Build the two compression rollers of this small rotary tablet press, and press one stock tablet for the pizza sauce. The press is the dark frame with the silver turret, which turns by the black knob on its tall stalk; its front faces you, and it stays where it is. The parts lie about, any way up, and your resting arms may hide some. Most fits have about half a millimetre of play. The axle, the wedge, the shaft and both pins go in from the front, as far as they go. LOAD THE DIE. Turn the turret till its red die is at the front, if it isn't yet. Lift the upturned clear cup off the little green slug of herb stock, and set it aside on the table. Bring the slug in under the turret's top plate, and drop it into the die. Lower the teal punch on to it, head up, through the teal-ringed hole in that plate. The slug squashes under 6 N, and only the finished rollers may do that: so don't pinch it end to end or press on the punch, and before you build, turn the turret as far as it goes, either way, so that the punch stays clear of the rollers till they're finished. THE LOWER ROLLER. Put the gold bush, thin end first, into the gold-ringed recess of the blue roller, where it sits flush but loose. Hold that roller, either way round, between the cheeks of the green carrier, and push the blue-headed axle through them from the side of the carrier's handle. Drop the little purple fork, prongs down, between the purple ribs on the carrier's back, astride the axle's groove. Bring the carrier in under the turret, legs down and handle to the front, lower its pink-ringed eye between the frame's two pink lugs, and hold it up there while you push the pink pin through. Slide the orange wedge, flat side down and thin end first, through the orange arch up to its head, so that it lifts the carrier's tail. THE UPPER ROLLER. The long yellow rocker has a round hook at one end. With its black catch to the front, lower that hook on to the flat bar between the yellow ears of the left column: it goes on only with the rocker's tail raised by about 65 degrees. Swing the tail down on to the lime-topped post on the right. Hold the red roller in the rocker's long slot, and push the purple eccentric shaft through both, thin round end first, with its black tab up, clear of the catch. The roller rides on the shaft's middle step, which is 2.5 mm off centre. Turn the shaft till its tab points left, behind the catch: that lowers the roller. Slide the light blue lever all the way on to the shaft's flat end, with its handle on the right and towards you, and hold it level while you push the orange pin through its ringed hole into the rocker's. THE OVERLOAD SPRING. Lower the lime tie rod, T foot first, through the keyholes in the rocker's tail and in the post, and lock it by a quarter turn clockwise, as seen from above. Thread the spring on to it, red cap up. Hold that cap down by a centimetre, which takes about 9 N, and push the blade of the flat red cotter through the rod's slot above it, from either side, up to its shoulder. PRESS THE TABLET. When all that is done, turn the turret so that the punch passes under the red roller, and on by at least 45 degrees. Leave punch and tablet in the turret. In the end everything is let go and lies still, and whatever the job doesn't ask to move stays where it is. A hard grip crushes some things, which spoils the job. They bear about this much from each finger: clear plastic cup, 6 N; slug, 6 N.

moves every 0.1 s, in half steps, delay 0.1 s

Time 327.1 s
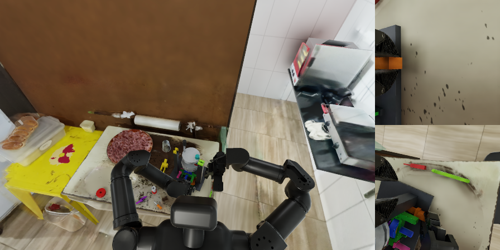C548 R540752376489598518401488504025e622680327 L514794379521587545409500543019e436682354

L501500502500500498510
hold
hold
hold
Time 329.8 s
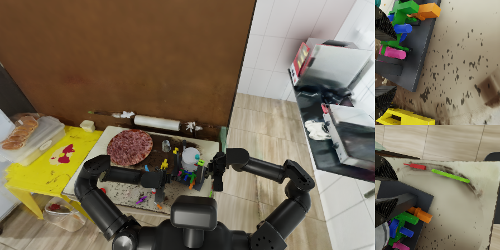C548 R540752376489598518401488504025e622680327 L482778390530583547405522522068e401674333

L450490513499488485500e458510449
L480494506501496494500e484504480
L496498501
hold
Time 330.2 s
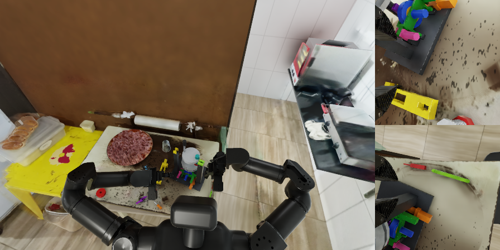C548 R540752376489598518401488504025e622680327 L473776393534580549406531515068e393676324

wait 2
L491508510499500506500e508496510
L472528541498502518500e530490538
L457546578499502531500e558484567
L456546603500504535500e582484582
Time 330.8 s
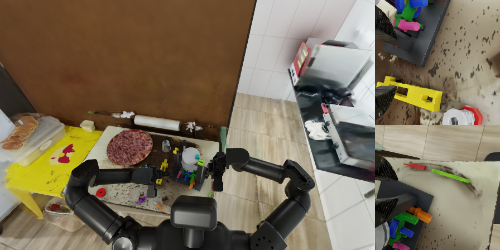C548 R540752376489598518401488504025e622680327 L470779398528583548404523515068e397674329

L471536606503506533500e592490581
L488522596504504528500e586498565
L502512562502502519500e560504543
L502506527500500508500e527504518
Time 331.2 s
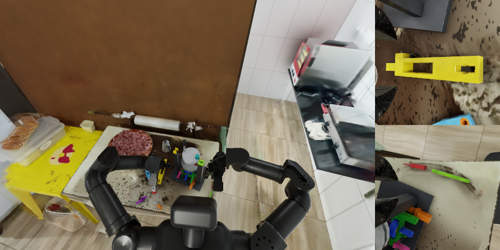C548 R540752376489598518401488504025e622680327 L465785418511586549402502519068e412672342

L501504504
L499504498
L500504498
L500504498
L500504498
hold
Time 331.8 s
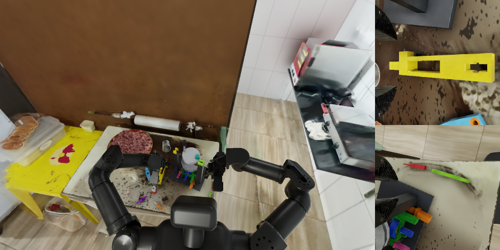C548 R540752376489598518401488504025e622680327 L465786420509587549402500518068e415672344

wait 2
L500504500
L500508502
L501510504
L501508504
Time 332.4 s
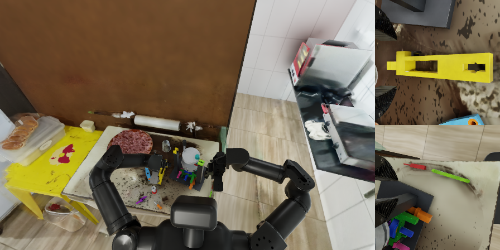C548 R540752376489598518401488504025e622680327 L465787420509587549402500518068e415673345

L501508504
L501506504
L501506504
L501504504
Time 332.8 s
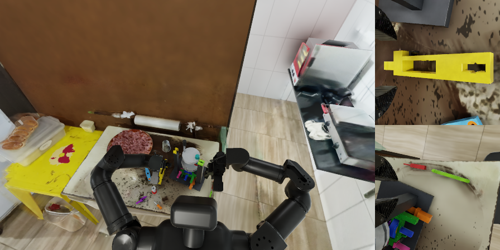C548 R540752376489598518401488504025e622680327 L465789420509587549402500518068e416674345

L501504502
L501504502
L501506504
L501504504
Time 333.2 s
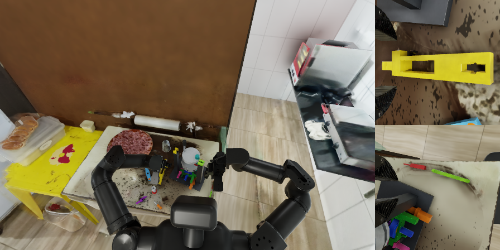C548 R540752376489598518401488504025e622680327 L465790420509587549402500518068e416675346

L501504504
L501504504
L501504504
L501504502
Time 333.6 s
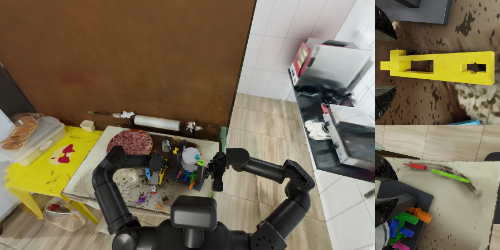C548 R540752376489598518401488504025e622680327 L465791421509587549402500518068e417676346

L501504502
hold
hold
hold
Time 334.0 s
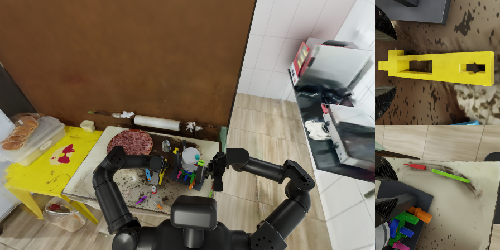C548 R540752376489598518401488504025e622680327 L466791421509587549402500518068e417676346

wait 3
L500504502
L501510504
L501512504
L500512502
L500510502
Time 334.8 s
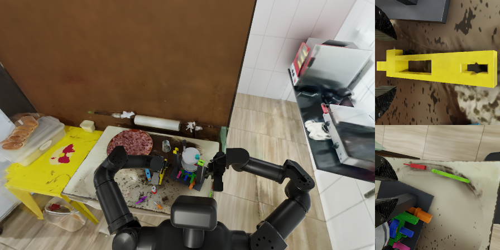C548 R540752376489598518401488504025e622680327 L466793422509587549402500518068e418677347

L500508502
L501506502
L501506502
L501506502
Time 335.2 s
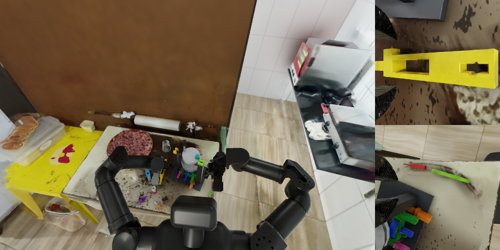C548 R540752376489598518401488504025e622680327 L466795422509587549402500518068e419678347

L500506502
L500506502
L500506502
L502506500
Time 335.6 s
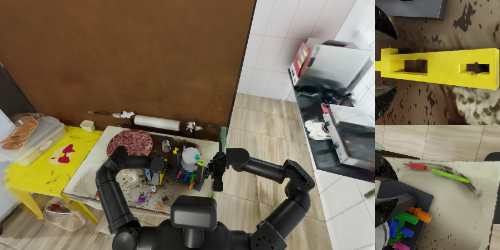C548 R540752376489598518401488504025e622680327 L466796423509587549402500518068e419679348

L502504500
L500504502
L499504504
L500506502
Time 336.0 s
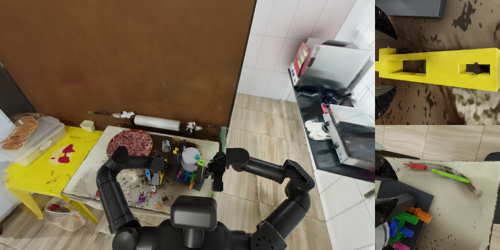C548 R540752376489598518401488504025e622680327 L466797423509587549402500518068e420680348

L502506500
L502506500
L502502500500500498460
L500500500500500498460
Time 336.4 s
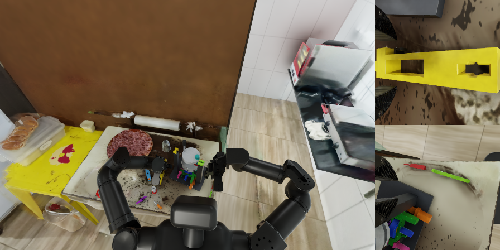C548 R540752376489598518401488504025e622680327 L466798423509587549402500518064e420681348

L498500500500500500460
L498500500500500500460
L498500500500500500460
L500500500500500500460
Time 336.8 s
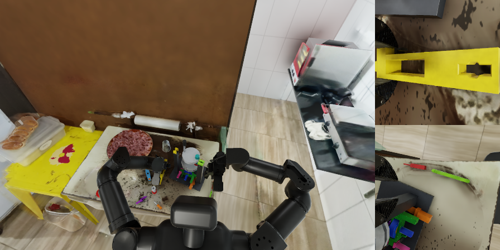C548 R540752376489598518401488504025e622680327 L466798423510587549402500519043e420681348

hold
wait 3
R492502500505496497528 L500488500
R482504498509490496528 L499476498
R475504492511488496521 L500466502
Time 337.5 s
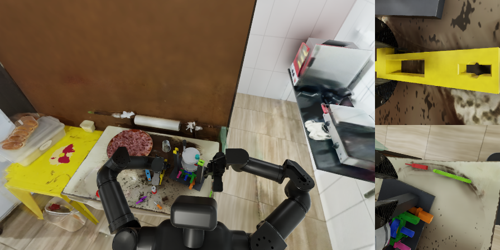C548 R539752376490597520401489502039e622680328 L466797423510587549402501519043e420680348

R475504492511488496508 L501466504
R475504492509488496500 L501468504
R477504493509490498500 L501470494495502503490
R479504493509490498500 L503472486493502504490
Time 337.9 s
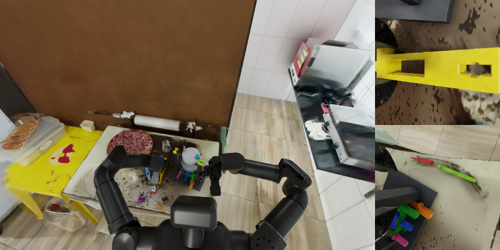C548 R535752376490596527401492494053e620680330 L466792422509587548402500519043e418676347

R477506493509490496500 L507470485493502504490
R477506493509490496500 L508472483493502504490
R479506493509490496500 L507472485494504507490
R481504494507492497500 L505476487495502505490
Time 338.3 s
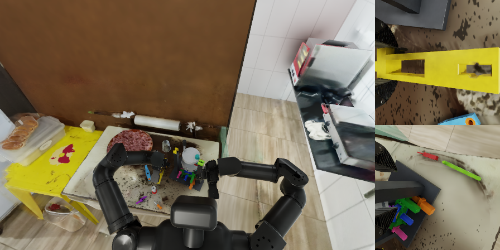C548 R531753375491594534401495487053e618681332 L466787418507590542402498520043e419672346

R479504491507492497500 L506480483493502504490
R481506494509490496500 L505484479490504506490
R479506493509488496500 L508484475490504508490
R479506493509490496500 L507484477490502508490
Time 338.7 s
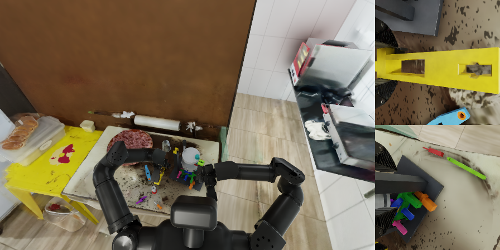C548 R527753374490592539402498480053e615681334 L467785413503593536403495522043e421668346

R477504493509490496500 L507484479490504508490
R481506492507492497500 L503486486492502506490
R483504494509492498500e490514508 L503486486493502504490
R481506494509490496500 L505486481490502506490
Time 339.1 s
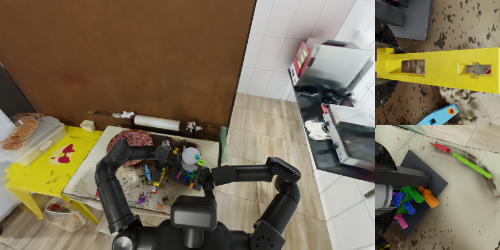C548 R523753374490589545403502474053e613681336 L468783408499596529403492524043e424666347

R476504490509490498500 L505484477490502508490
R477504493509490498500 L507484479492504508490
R479506491509490496500 L505484479490504508490
R483506494507492496500 L504486484492502506490
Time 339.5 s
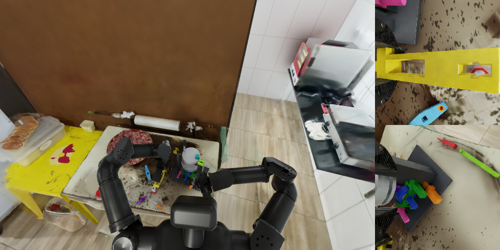C548 R519754373489586550405506468053e610683338 L468781402495598521404489527043e427663348

R481506492507492497500 L503486486493502504490
R481504495509490498500 L505486479490502506490
R478506491509490496500 L505486479490504508490
R478506491509490496500 L505486477490504508490
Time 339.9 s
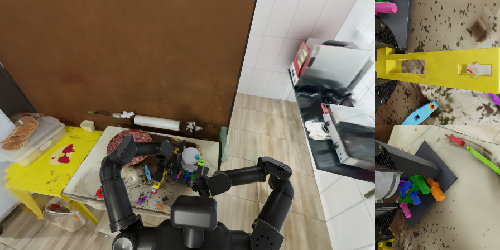C548 R516754373487582555408510463053e607684340 L469779397491599514405487529043e431662348

R478506491509490496500 L503486478490502508490
R483504494507492497500 L504488484492502506490
R481504492507490497500 L502488484494502507490
R481504494509490498500 L503488478492502506490
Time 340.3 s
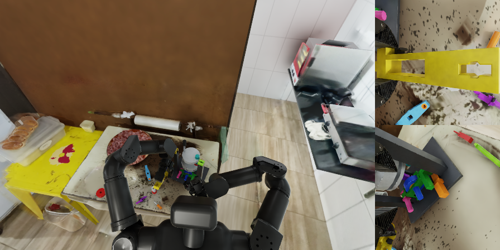C548 R512754372485579560410515458053e604685342 L470777392486599507407484532043e435660349

R479506491509490496500 L504486474490504508490
R479506491509490496500 L503486476490504508490
R477506493509490496500 L503486478490502508490e509508506
R483506494507492497500 L502488484492502506490e501514504
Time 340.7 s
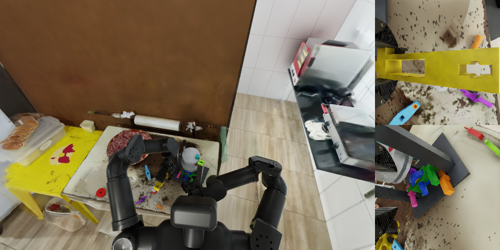C548 R508755371483575564414520454053e600685344 L470775387480598500408482536043e439659350

R481506492507492497500 L506492481491502504490
R481506494509490496500 L506492475488502506490
R478506491509488496500 L506490475488502507490
R479506491509490496500 L502490474490502508490
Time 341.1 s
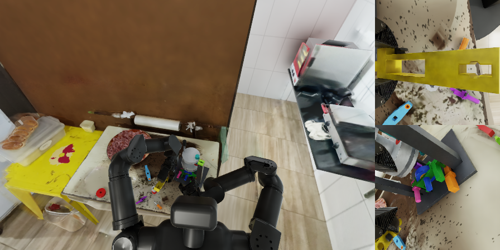C548 R504755371480571568417525450053e596686346 L471773382476597493410481538043e441661351

R479506493509490496500 L502490474490504508490e505514505
R483506494507492496500 L503490480490504506490e497520505
R481504494509490496500 L506498491
R473504492513488495500
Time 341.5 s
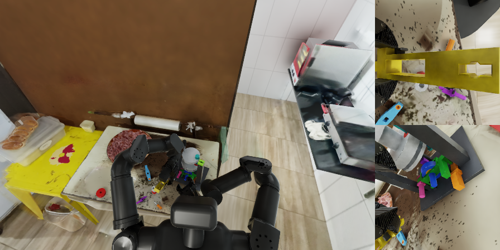C548 R500756370477566571421530447053e592687347 L471771377471595487411479541043e442663352

R471508491513486495500
R471508491512486494500
R473508492512486494500 Le483514502
R471506491513486495500 Le481518502
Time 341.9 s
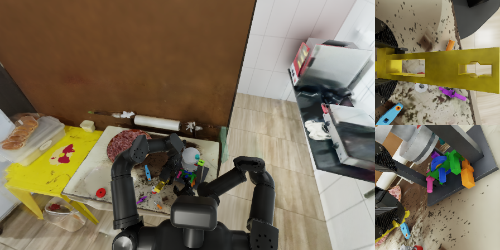C548 R495756369473560575427538443053e587688349 L471771377471595487412479542043e442664352

R471508491513486495500 L505502497
R473508492513488495500
R473508494513488495500
R471508491514486493500
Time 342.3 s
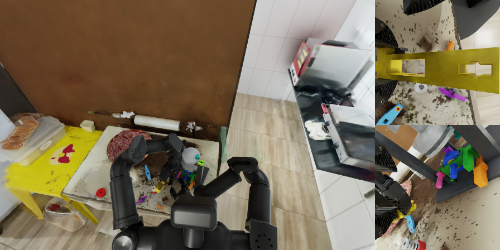C548 R489757368467553578434546441053e581689350 L472771377472595486411480542043e440665352

R471506491514486493500 Le484514500
R473506492513486495500e482526500 Le484516500
R484504496509492498500e496530499 L503502497
R485506494504494499500
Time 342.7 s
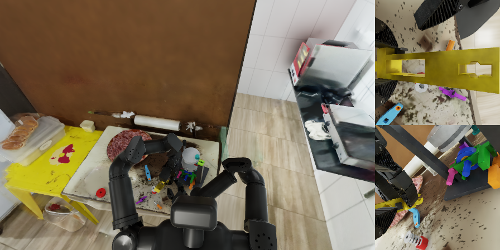C548 R483757366462547580442555440053e576691351 L472771377472595486411480541043e439667352

R482500498509492498500
R479504493509490496500
R481506494509492496500e490526498
R482504496509492496500e497532497 Le487512501
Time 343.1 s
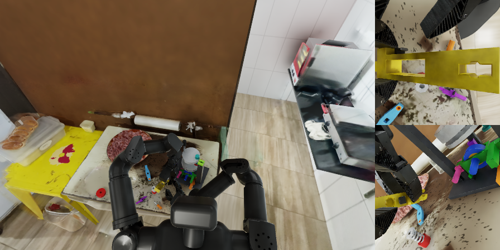C548 R480758366458543580446559440053e574694351 L472771377472595487411479542043e439667352

R485504494504494499500 Le487512501
R488500497504496499500
R487500495504494499500
R487502495505494497500e501528496
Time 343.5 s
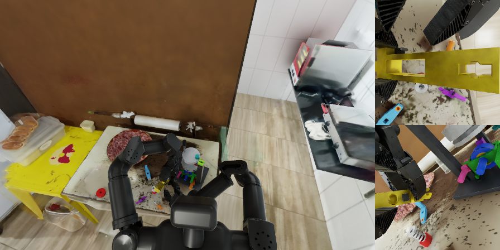C548 R477758365456540580449562441053e573698351 L472771377472595486411480541043e437668352

R490504498505496497500e503534495
R490502498504498501500
R492502498504496501500
R493502496502496499500
